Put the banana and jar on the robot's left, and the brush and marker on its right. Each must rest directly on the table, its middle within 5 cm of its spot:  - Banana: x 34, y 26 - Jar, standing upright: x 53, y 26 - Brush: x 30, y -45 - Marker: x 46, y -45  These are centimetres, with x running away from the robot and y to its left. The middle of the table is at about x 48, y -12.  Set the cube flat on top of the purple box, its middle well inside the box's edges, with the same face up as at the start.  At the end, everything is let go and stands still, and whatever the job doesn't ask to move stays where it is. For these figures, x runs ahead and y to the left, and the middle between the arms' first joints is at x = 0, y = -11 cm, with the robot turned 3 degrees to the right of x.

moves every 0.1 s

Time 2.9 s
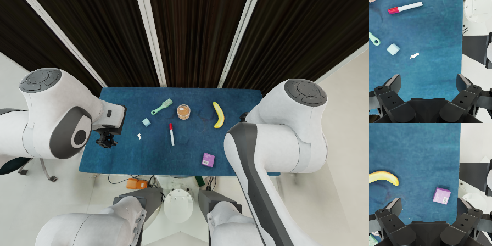C569 R549640289502600501499501400085e543556171 L425639295499600500493500400085e418556176

R494503505500499501500
R488506510499499503500
R473514524499497502500
R464518534500495501500
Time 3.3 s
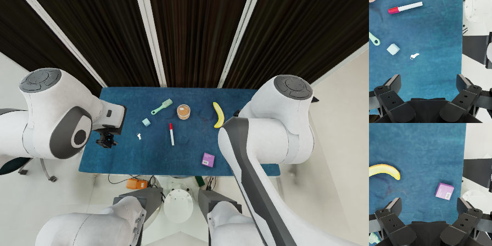C569 R542643295500600500503500400085e544553178 L425639295499600500493500400085e418556176

R454522541500494500500
R455523541500493500500
R455522543500492500500
R454523542500491500500
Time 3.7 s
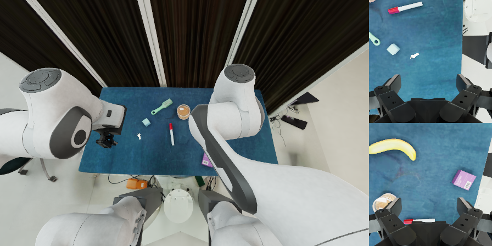C569 R522653312500600501515501401085e543548201 L425639295499600500493500400085e418556176

R454522542500490500500
R455522543500490500500
R455522543500490500500
R455523542499489500500
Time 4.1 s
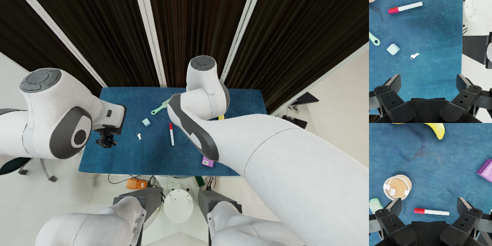C569 R503663329499600500530501405085e538551226 L425639295499600500493500400085e418556176

R455522542500489500500
R455522543500490500500
R455522543500490499500
R454523543499490499500
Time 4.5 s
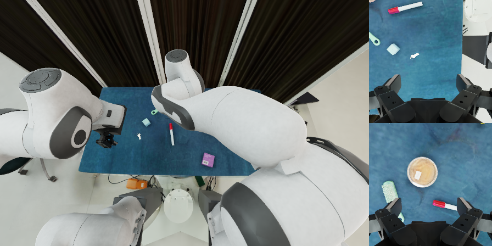C569 R484673346499600501545501411085e532561248 L425639295499600500493500400085e418556176

R454523543499490500500
R455522543500491500500
R460525539500492499500
R463528534500493499500
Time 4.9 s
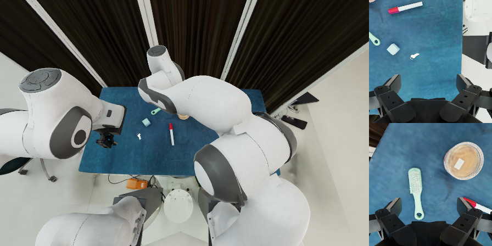C569 R465684362499600500556501417085e524578265 L425639295499600500493500400085e418556176

R475534524499495500500
R486538517500496500500
R496529508
R498518504
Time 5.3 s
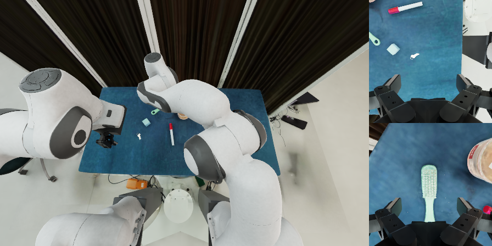C569 R460697367499600500560500420085e519590273 L425639295499600500493500400085e418556176

R500505501
hold
hold
hold
R499507500500499499477
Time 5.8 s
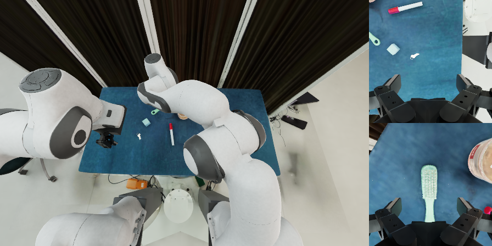C569 R460698367499600500560500420083e518591273 L425639295499600500493500400085e418556176

R498514499500499499477
R498525499500500500480
R499531501500500500489
R501526501
